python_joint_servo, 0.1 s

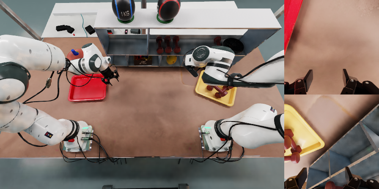R joints 42 -15 -12 -147 -54 126 -59, 448 -413 249, 41 -46 -79, 79 61 6, 77. L joints -28 8 0 -140 -30 140 -36, 375 259 100, -21 -27 -94, 54 -83 12, 63. Camera -46 20 935, 35 1 -94, 0 -100 -1
right.servo_j([0.737, -0.267, -0.215, -2.564, -0.949, 2.201, -1.025])
right.gripper.move(0.077)
left.servo_j([-0.494, 0.142, -0.008, -2.437, -0.523, 2.446, -0.624])
left.gripper.move(0.063)

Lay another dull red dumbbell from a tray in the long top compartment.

right.servo_j([0.661, -0.308, -0.236, -2.611, -0.811, 2.075, -0.804])
right.gripper.move(0.076)
